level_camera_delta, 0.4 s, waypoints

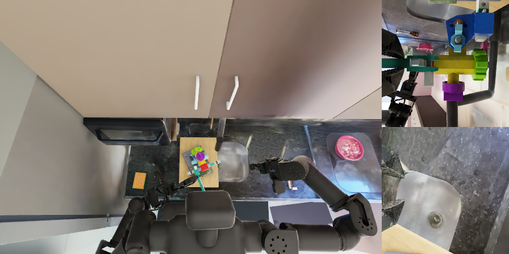R 378 1157 252, -12 95 28, -96 -4 -28, 36. L 44 1134 171, 90 1 43, -1 -100 4, 16. Camera 1347, 1 92 39, 100 -1 0

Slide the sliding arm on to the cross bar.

R660567493505507505506 L500500500500500500484
